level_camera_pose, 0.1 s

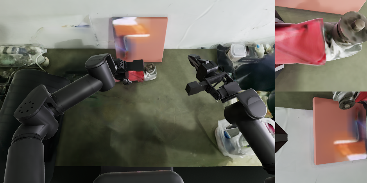R 244 661 408, -42 28 87, 1 -95 31, 0. L -43 833 403, 31 93 21, 4 21 -98, 70. Camera 859, 0 94 35, 100 -1 0
R561665352458528587501405531000 L489708351531593521504521402070

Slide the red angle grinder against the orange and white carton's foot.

L498705358534591524502525403029
